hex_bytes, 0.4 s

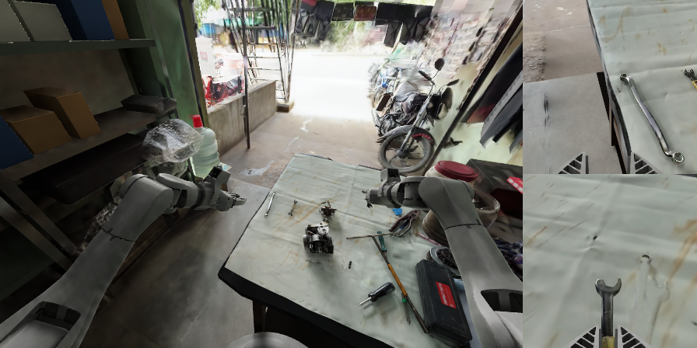R 474 581 618, 15 71 69, 98 -1 -20, 9. L -82 532 557, 44 65 61, 81 1 -59, 28. Base. Camera 649, 0 59 81, 100 0 0

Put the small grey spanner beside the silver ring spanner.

7F32C667E79A80485DFFF800800800800800800C2B800800800
